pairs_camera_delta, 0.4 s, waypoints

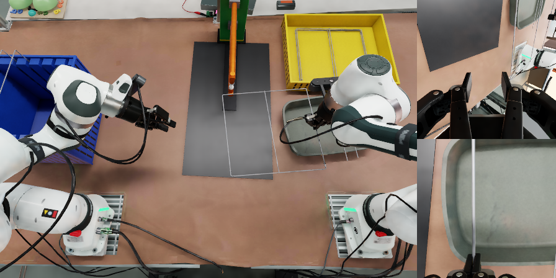R 387 -47 898, 3 34 94, 100 -8 -1, 4. L -133 -42 838, 75 34 56, 65 -26 -72, 45. Camera 1041, -3 -33 -94

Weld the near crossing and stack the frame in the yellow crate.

R: position x=+120 y=-67 z=+13 rotation rx=+1.4 ry=-2.7 rz=-6.4 grip=-4 | L: position x=-122 y=-46 z=-106 rotation rx=-6.6 ry=-27.5 rz=+12.0 grip=+1
